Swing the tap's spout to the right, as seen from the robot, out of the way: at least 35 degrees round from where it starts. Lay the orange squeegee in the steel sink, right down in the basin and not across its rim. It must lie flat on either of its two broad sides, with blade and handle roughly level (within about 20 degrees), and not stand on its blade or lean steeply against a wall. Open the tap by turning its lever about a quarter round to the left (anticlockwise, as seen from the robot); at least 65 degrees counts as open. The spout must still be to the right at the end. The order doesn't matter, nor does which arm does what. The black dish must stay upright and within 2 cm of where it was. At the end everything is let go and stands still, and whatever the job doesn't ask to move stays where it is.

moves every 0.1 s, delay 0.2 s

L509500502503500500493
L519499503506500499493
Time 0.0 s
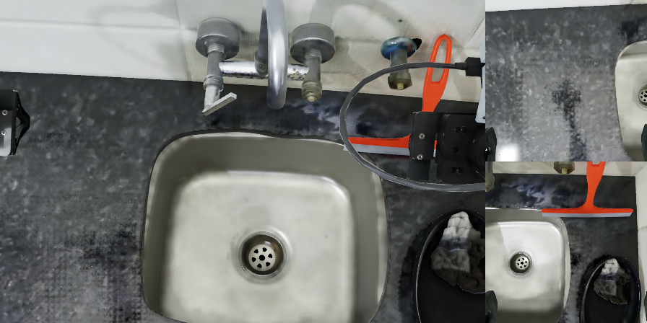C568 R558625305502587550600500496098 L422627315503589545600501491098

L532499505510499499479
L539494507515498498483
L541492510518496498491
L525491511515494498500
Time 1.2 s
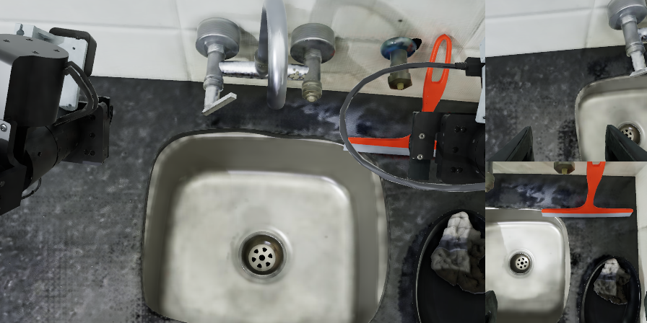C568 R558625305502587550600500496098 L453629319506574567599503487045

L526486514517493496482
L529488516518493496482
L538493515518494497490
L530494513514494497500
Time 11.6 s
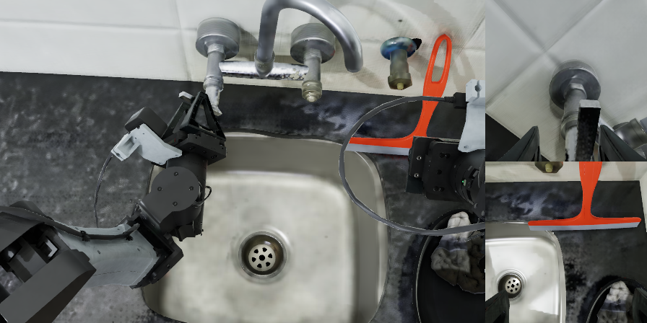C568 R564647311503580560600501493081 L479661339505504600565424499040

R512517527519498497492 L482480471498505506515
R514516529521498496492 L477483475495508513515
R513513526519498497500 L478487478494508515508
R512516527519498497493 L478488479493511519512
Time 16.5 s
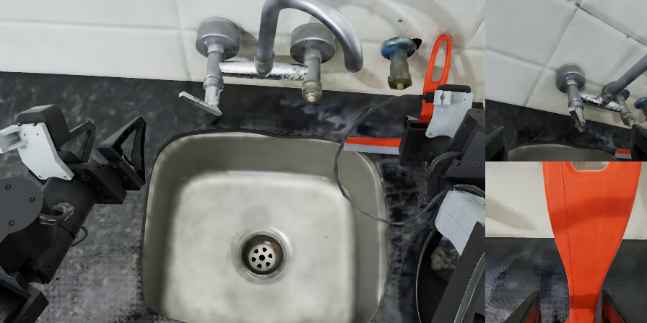C568 R573685344502556583600502497040 L458635317531522592586452483083

R506491507502502498482
R506491507502502498482
R506491507502502498482
R505486505502502498490
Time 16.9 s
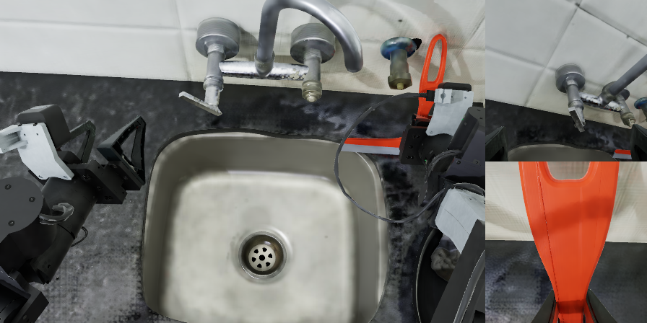C568 R573685344502555583600502496018 L458635317531522592586452483083

R504481503503502498490
R503468497503501498490
R502456491503501497490
R501442483503501497490
R498439475
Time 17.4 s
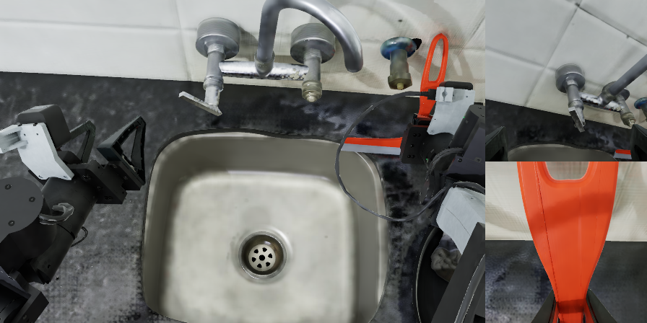C568 R574683344503556583600502496018 L458635317531522592586452483083

R497453474
R498469475
R498489481496500501490
R498500486496499501490
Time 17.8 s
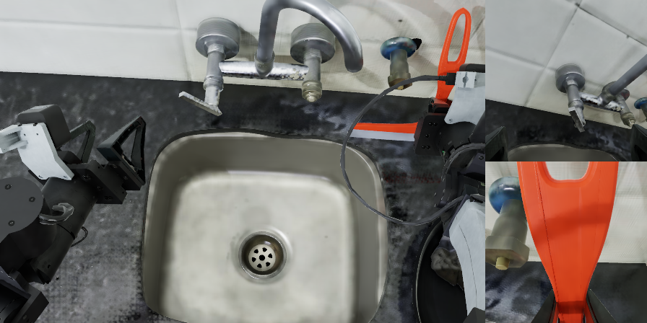C568 R573663340505550586600499495018 L458635317531522592586452483083

R498501491497499501490
R499498493
R499496494
R500494496
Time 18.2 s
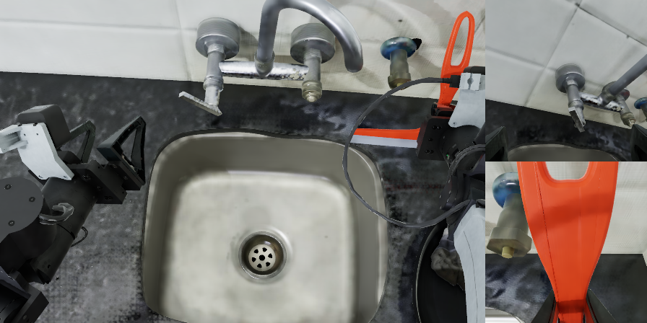C568 R573663337505554584600500494018 L458635317531522592586452483083

R500493497
R499494498
R499497499
hold
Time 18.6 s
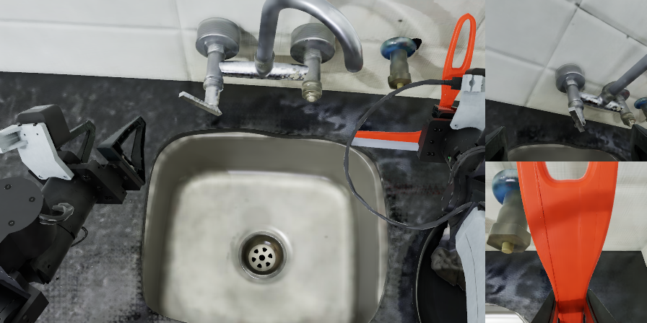C568 R573662336505554584600500494018 L458635317531522592586452483083

hold
hold
R494501493497500500490
R488501485494500500490
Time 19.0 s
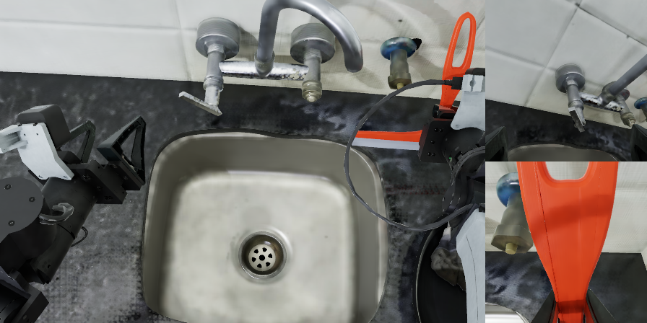C568 R573661336504554584600500495018 L458635317531522592586452483083

R480502474490500501490
R476505466486501501490
R472511461482501501490
R472516458479502501490
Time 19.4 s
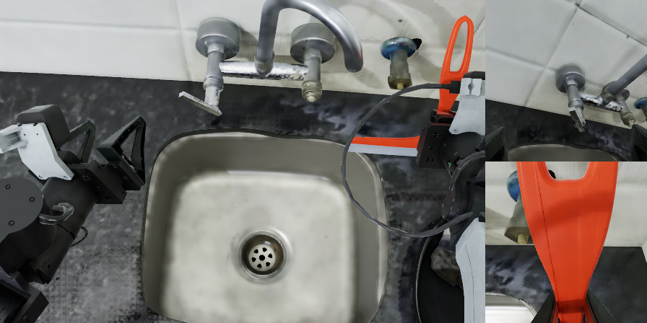C568 R570659332504556583600500496018 L458635317531522592586452483083

R473518456478503502490
R474517455478504502490
R484513466483505501490
R484511466483505501490
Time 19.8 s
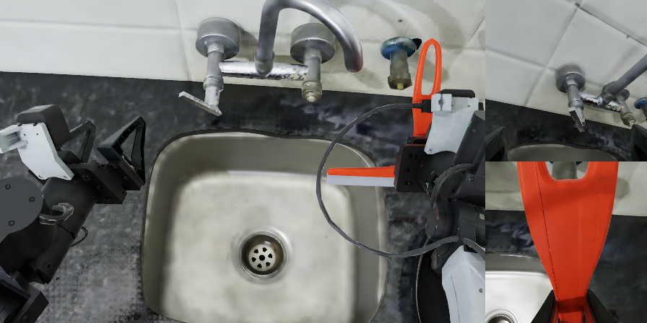C568 R559660321501568573600500499018 L458635317531522592586452483083

R482510464482505501490
R477509460480505500490
R484507468484505500490
R483512469483506500490
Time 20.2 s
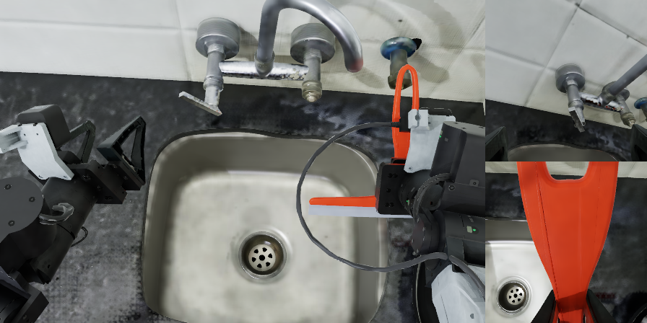C568 R552661311500578563600501499018 L458635317531522592586452483083

R479518470482506500490
R474520469480506499490
R471523473480506499490
R473526477479507498490
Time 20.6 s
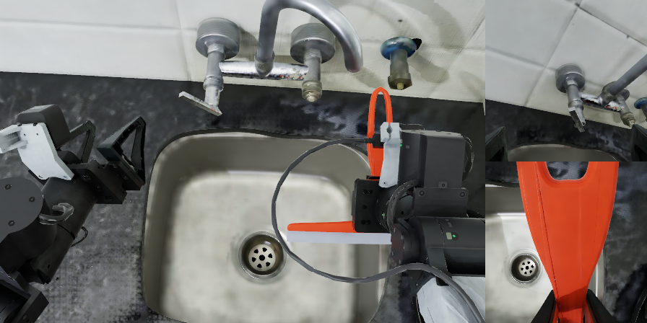C568 R543663303498586551600502500018 L458635317531522592586452483083

R472529480479508498490
R482522485484508497490
R483521486485508497490
R480522487485507497490
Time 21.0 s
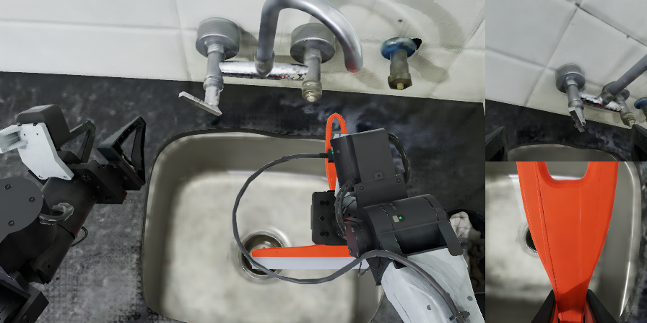C568 R531670297496594535600504501018 L458635317531522592586452483083

R474526486483506497490
R481522487486505496490
R484526489487506497490
R484530491489505497490
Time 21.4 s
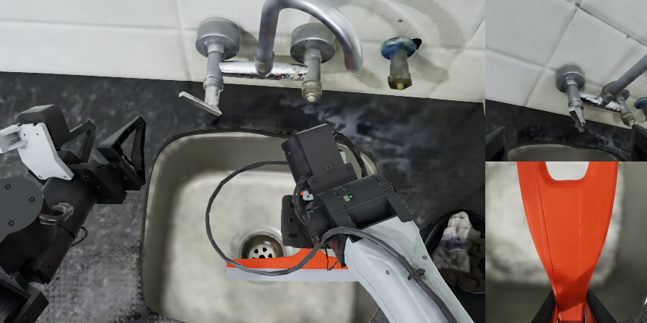C568 R522676294497598522600503499018 L458635317531522592586452483083

R480538492488504498490
R485531493490503498490
R488534493491504498490
R490539493491503497490
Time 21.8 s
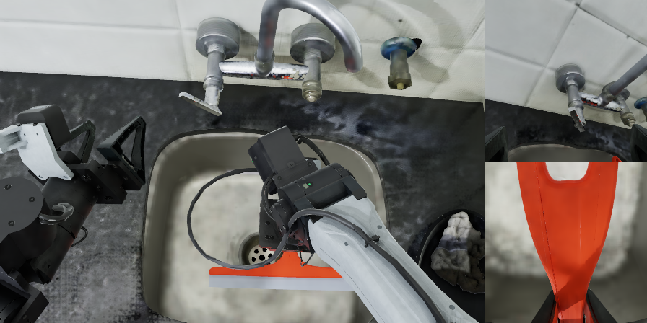C568 R515684293498599512600503497018 L458635317531522592586452483083

R488548491490503497490
R492542489491502496490
R496543490493502497490
R498544491495502497490
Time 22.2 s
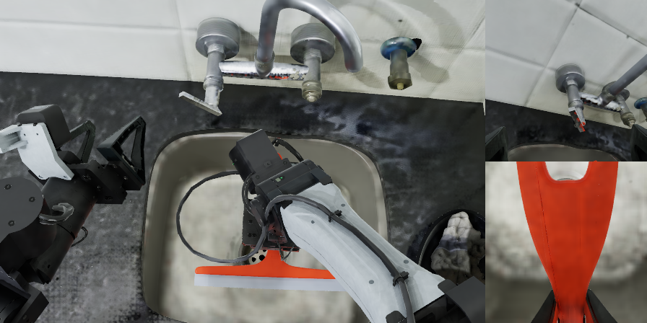C568 R510693294497600507600503495018 L458635317531522592586452483083

R499552490494502497490
R501543489494502496490
R502542490496501496490
R504543492497501497490
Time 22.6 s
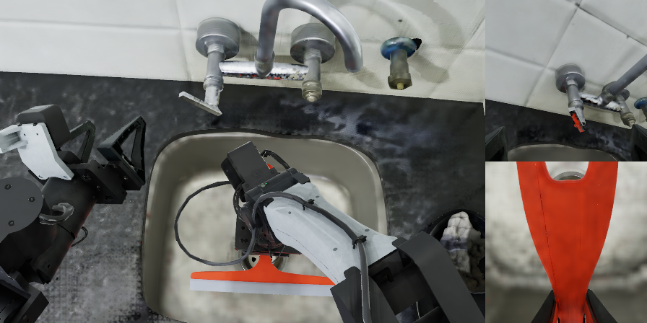C568 R508705294497600504600503494018 L458635317531522592586452483083

R506552489497501496490
R508544487496501496490
R507544488497501496490
R505544491498501497490
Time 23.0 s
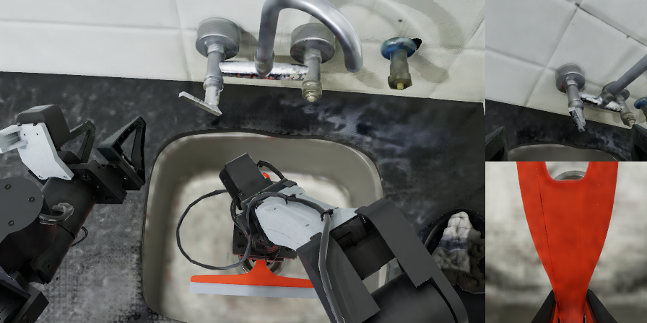C568 R507717294497600503600503494018 L458635317531522592586452483083

R506552490497501496490
R508543486496501496490
R508542487497501496490
R507543488498501497490
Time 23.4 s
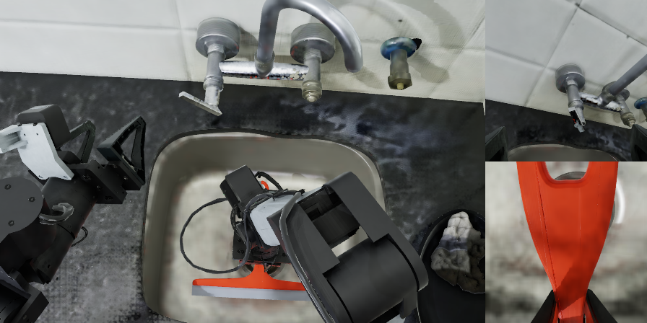C568 R507729295497600503600503494018 L458635317531522592586452483083

R508546487497501496490
R509546485496501496490
R508543488497501496490
R506537491498501497490
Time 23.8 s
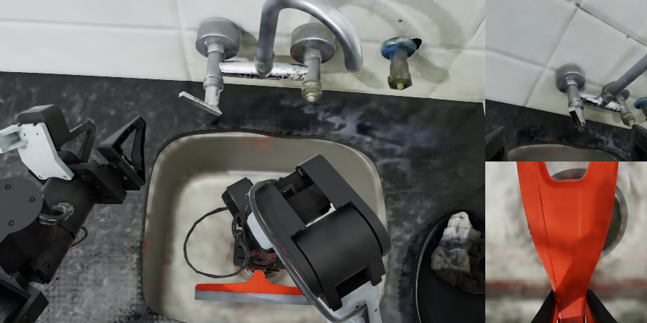C568 R507741294497600503600503494018 L458635317531522592586452483083

R506532491498501497490
R507523489497501496490
R508519487497501496490
R510518486497501495527
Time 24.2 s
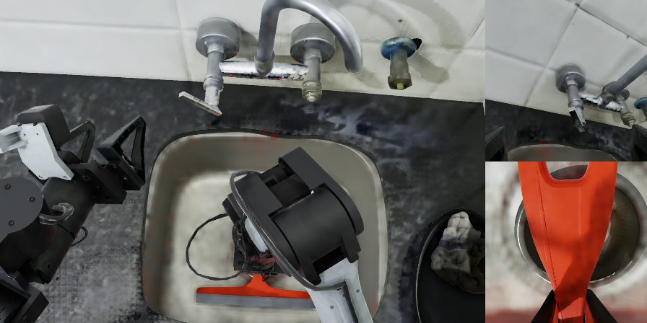C568 R506750295496600502600504494018 L458635317531522592586452483083

R511518485497501495527
R511517485497501495523
R512511483496501494500
R513510483495501494500
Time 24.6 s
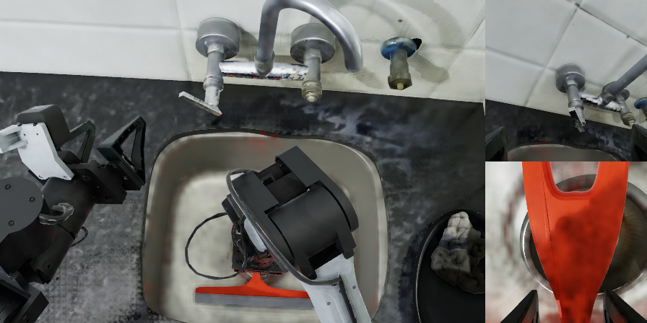C568 R505752296494600504600506494044 L458635317531522592586452483083

R513510482495501494500
R513492482495501494500
R512474483496501494500
R513451483497501494510
R514435484499501494510
R517431482499501493515
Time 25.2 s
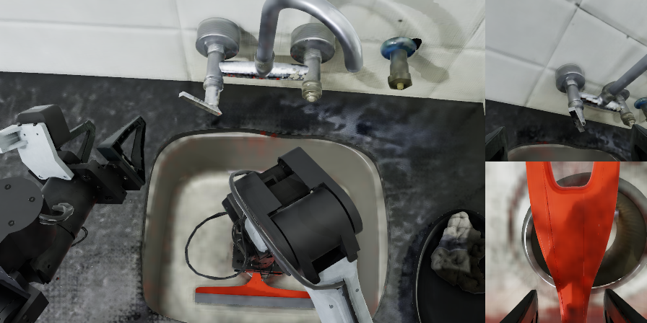C568 R505748296494600505600506494047 L458635317531522592586452483083

R521435477498501490510
R524439473496501489516
R526441471496501488511
R528441471496502488514
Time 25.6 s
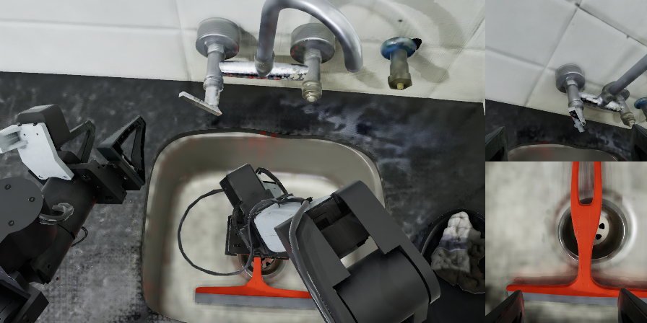C568 R503722300490598515599511495066 L458635317531522592586452483083

R528440475497502488509
R536442480501502488505
R546444483505502488500
R551453483506502488500
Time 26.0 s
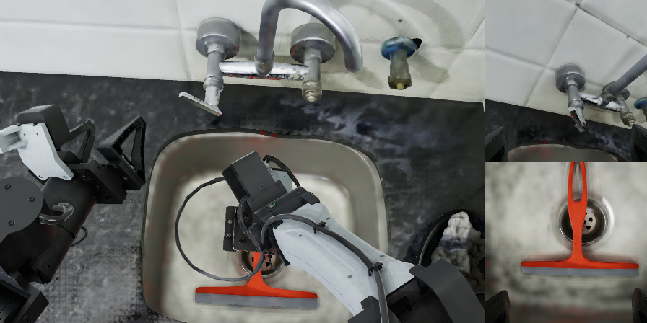C568 R506699298491597521599511495082 L458635317531522592586452483083

R551459486505502488500
R537480486501500488500
R524495488497499489500
R515506489495499491500
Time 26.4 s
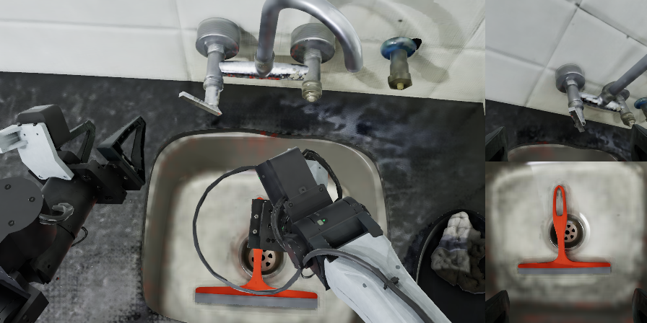C568 R517680297494594534599509493082 L458635317531522592586452483083

R512507492495500492500
R511507494496501493500
R510506494496501493500
R509506496497501494500
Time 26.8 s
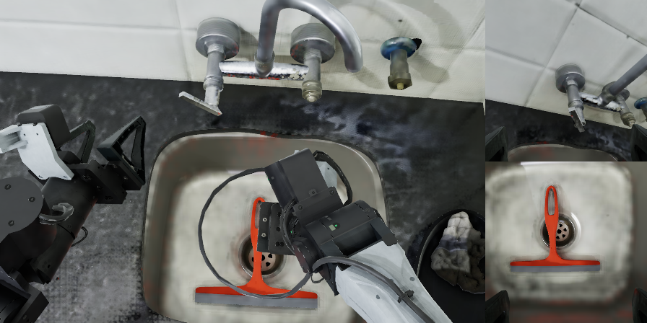C568 R519679295496594533600506495082 L458635317531522592586452483083

R506504497498500496500
R503502499
hold
hold
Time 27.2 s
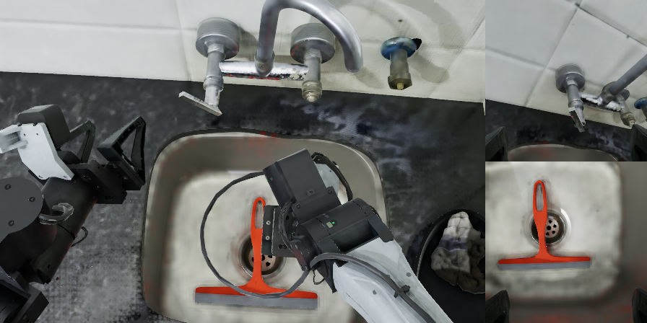C568 R522680294501595531600500494082 L458635317531522592586452483083

hold
hold
hold
hold
